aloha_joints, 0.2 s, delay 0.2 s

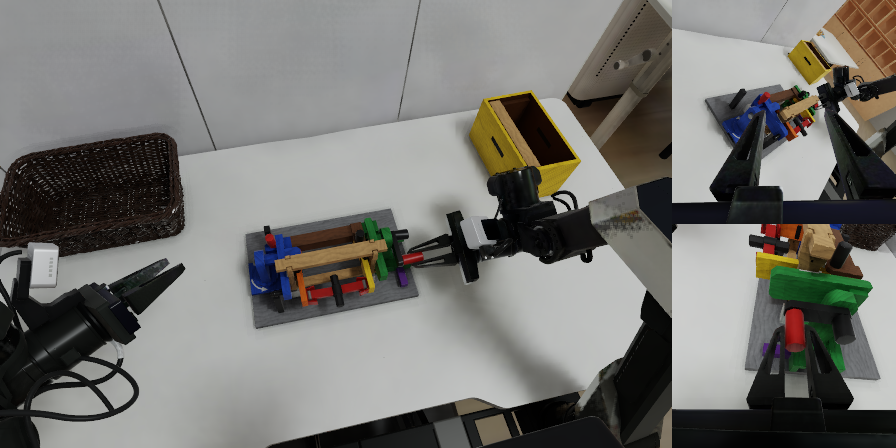R joints 5 115 -40 -15 72 -69, 295 -145 77, 9 96 -27, 97 -2 24, 15. L joints 0 79 -35 -23 -53 -24, 284 197 223, 58 -80 -18, -56 -55 62, 49. Camera 43 44 671, 49 -11 -86, -22 -98 0
[0.007, 1.385, -0.609, -0.404, -0.917, -0.425, 0.54, 0.094, 2.000, -0.697, -0.264, 1.262, -1.200, 0.17]

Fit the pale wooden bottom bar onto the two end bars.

[0.007, 1.385, -0.609, -0.404, -0.917, -0.425, 0.54, 0.096, 2.010, -0.677, -0.319, 1.273, -1.192, 0.00]
